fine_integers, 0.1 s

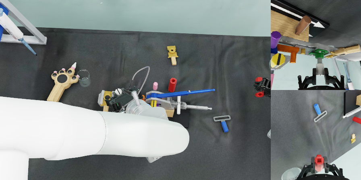R 576 -268 125, 32 33 -89, 25 88 42, 20. L 537 118 126, 62 38 -69, -53 85 -1, 19. Camera 141 45 955, 45 4 -89, 8 -100 0
57641,-26832,12540,4504,27767,5636,1967,53723,11800,12620,-6566,22502,2700,1857

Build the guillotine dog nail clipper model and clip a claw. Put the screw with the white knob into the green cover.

57641,-26832,12540,4481,27756,5650,608,53724,11831,12319,-6556,22508,2724,1472
